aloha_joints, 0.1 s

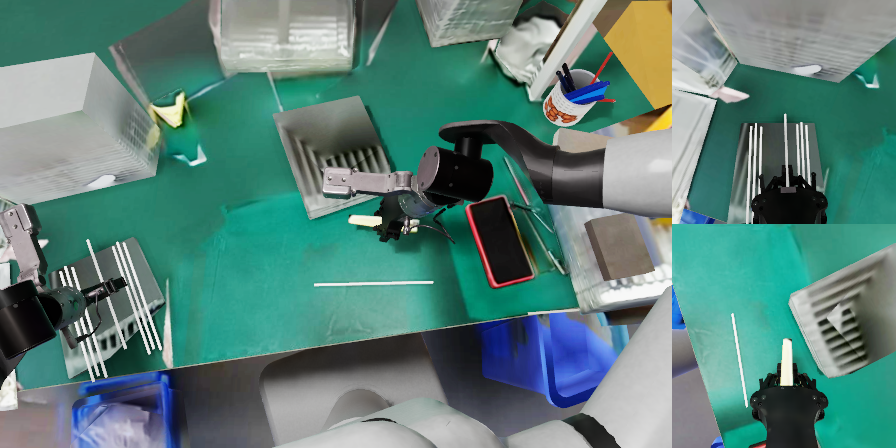R joints 93 60 -124 -114 70 40 7, 352 -173 56, 16 30 -94, 89 -46 0, 20. L joints -59 73 83 -107 -126 33 51, 406 332 49, 31 3 -95, 11 -99 0, 4. Camera 142 -52 860, 28 -5 -96, -34 -94 -5
[-1.024, 1.276, 1.449, -1.866, -2.194, 0.580, 0.893, 0.06, 1.631, 1.043, -2.156, -1.992, 1.223, 0.706, 0.125, 0.28]

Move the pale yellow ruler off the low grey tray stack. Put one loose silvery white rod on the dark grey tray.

[-1.015, 1.319, 1.455, -1.875, -2.170, 0.593, 0.854, 0.00, 1.602, 1.025, -2.165, -1.971, 1.215, 0.682, 0.114, 0.11]
